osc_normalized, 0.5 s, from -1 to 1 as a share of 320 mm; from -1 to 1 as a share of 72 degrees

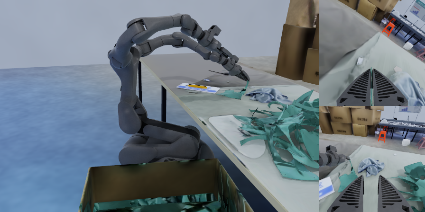R 376 -8 318, 68 48 -55, 61 -79 7, 41. L 543 377 82, 74 31 -59, 63 -62 47, 3. Base. Camera 322 -1764 619, -20 92 -34, 98 21 0

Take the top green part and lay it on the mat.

[0.000, 0.000, 0.000, 0.000, 0.000, 0.000, 0.29, -0.005, -0.003, -0.006, 0.001, 0.005, -0.002, 0.29, 0.000, 0.000, 0.000]
